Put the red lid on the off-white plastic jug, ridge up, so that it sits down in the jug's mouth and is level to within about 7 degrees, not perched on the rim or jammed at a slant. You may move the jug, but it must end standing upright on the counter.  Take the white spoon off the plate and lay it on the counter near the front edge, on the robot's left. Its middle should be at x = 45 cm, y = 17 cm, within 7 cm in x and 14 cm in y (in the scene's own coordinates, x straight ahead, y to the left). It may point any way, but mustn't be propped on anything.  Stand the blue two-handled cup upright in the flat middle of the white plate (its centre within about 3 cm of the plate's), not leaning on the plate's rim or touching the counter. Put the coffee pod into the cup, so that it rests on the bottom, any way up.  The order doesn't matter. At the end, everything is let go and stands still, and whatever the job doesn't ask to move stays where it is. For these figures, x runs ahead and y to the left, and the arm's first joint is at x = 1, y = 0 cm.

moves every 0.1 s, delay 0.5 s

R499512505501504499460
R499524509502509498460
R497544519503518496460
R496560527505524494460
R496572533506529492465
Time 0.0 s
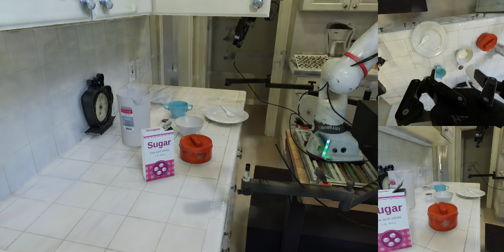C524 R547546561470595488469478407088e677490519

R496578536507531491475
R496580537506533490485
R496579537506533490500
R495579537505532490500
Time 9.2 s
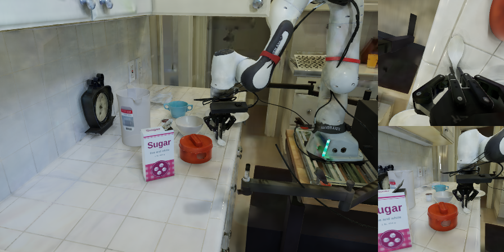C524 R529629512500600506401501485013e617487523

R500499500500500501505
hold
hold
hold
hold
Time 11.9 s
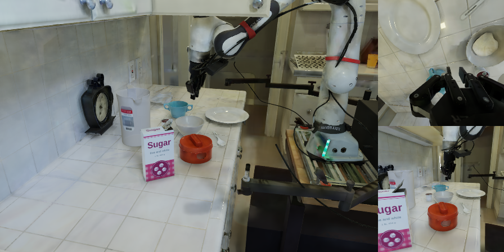C524 R501597549492597522453516413026e617487528

R482529506500493499500
R487520504500495500500
R489513503500496500500
R490509503499497500500
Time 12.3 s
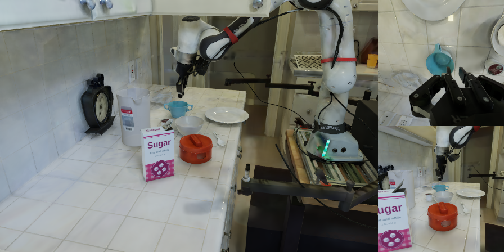C524 R487601563488596525478522405026e606493534

R491507503
R491508503
R492508503
R493508503
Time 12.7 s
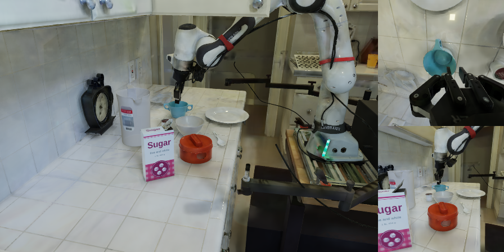C524 R484608564487596525483522404026e601496536

R494507502
R496504501
R498501500
hold
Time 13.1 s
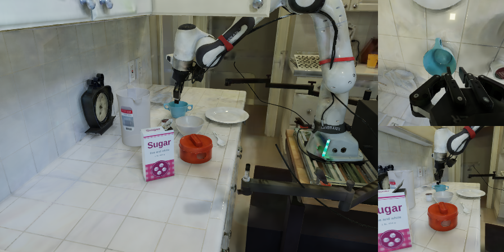C524 R483608564487596525484522404026e600497536

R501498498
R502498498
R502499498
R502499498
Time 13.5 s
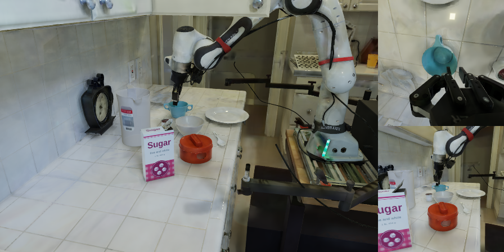C524 R481610565487596524485522404026e598498537

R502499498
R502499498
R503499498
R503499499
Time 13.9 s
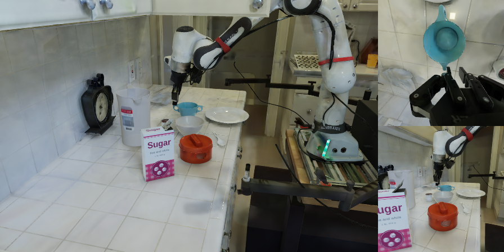C524 R481610565487596524485522403026e598498538

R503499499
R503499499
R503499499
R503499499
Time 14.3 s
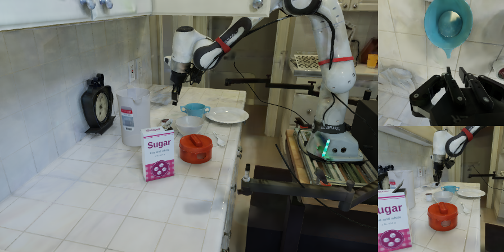C524 R481610565487596524486522403026e598498538

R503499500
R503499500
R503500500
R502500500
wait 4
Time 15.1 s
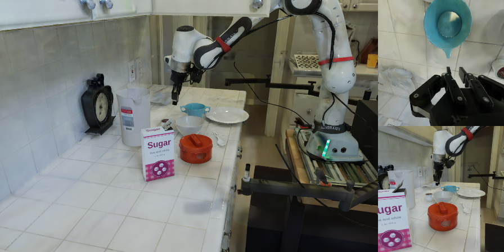C524 R481610565487596523485521403026e598498538

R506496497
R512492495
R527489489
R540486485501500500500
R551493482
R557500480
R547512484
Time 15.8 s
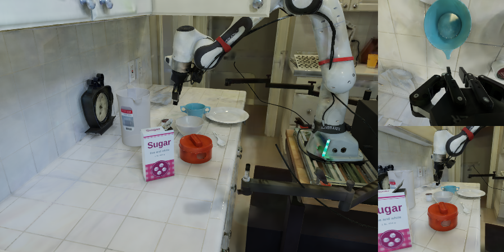C524 R482609565487596523485521403026e599497537

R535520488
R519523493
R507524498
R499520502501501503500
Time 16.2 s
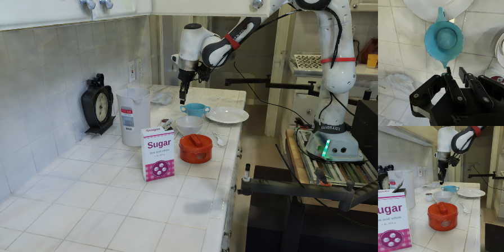C524 R492607561488596524486522403026e606493534

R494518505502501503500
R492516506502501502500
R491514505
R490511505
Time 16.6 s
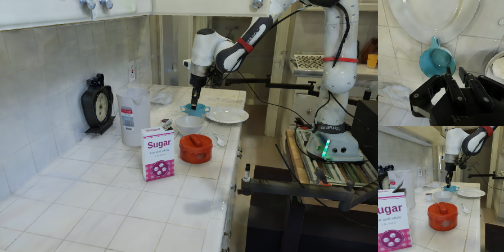C524 R504613556489597522487521403026e612489531

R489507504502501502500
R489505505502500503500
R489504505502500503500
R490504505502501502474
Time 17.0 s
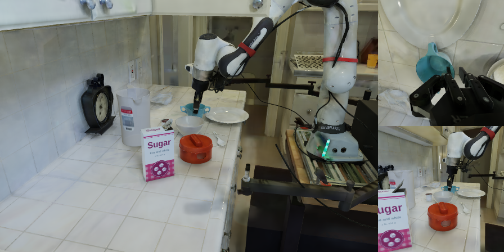C524 R505617556489597522486521403026e612490532

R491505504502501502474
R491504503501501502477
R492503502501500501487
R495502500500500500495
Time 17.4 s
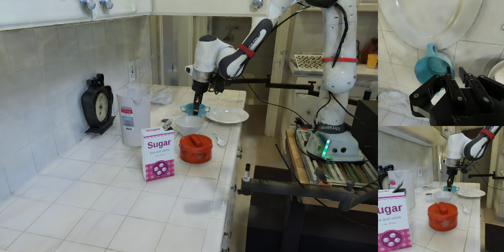C524 R505618556488597522486520403026e611490532

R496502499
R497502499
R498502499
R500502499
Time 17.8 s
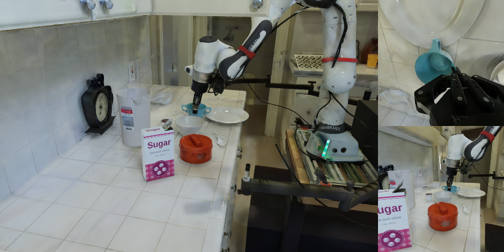C524 R504619557487596524486522403004e610490533

R501502499
R501502499
R501490499
R501478499
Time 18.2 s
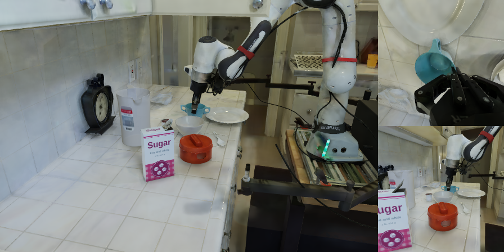C524 R503619557486596524486522403004e609491533

R509467499500502499496
R518458500500503499496
R541458500500507499496
R561462499500510498496
R583472499500513498496
R597479500500516499496
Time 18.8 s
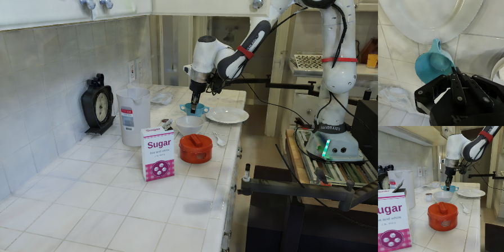C524 R502618557486596524485522404004e610491533

R595488500500516499496
R589495500500515500496
R567506499500511500496
R548515499499507501496
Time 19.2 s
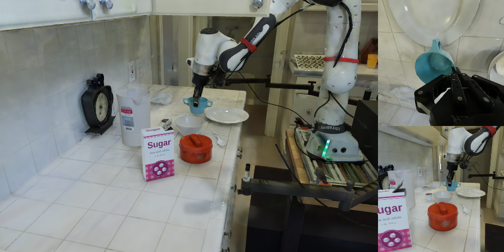C524 R507610558488596525478522405004e617488530

R529518499499504501496
R518518501
R511513503
R508511503
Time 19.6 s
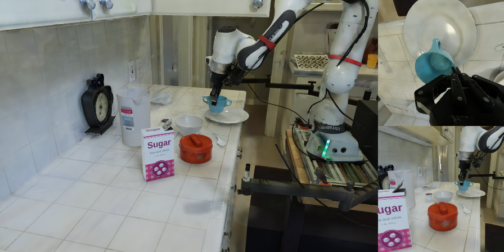C524 R529609559493596527466523409004e631484525

R507506503
R506502503
R507501503
R507501503
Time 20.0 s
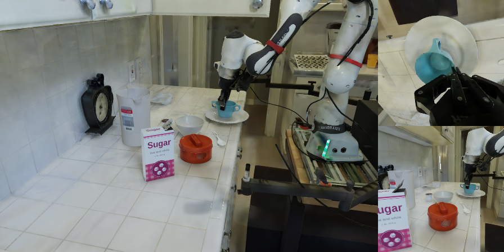C524 R537615558494596526461522410004e634483523

R507501503
R507501503
R507501502
R508501501
